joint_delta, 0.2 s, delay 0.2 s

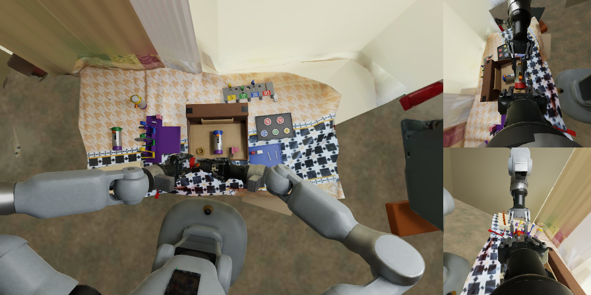R joints 12 42 -88 101 40 25 -17, 385 47 177, 4 95 -31, 93 8 36, 22. L joints -39 -34 105 -128 -56 31 -1, 389 77 146, 35 -43 -83, -93 -10 -34, 46. Camera 364 -40 1082, 10 2 -99, 18 -98 0

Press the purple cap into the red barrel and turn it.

R542418494543516509440504 L501501501502501499499454
